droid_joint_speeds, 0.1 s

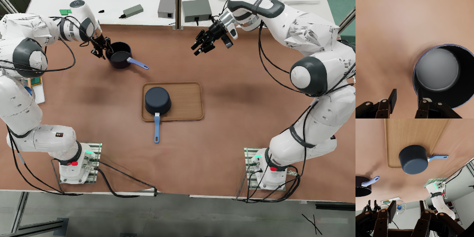R joints 12 17 13 -102 53 106 83, 486 -99 335, -37 71 -59, -93 -27 25, 46. L joints 2 19 -10 -115 -1 133 -64, 594 430 147, 0 -5 -100, 83 -56 2, 40. Camera -224 -22 1153, 38 0 -93, 2 -100 1

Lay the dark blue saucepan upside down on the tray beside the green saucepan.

[0.00, 0.00, 0.00, 0.00, 0.00, 0.00, 0.00, 0.49, -0.01, 0.06, 0.00, 0.00, -0.01, 0.06, -0.05, 0.55]
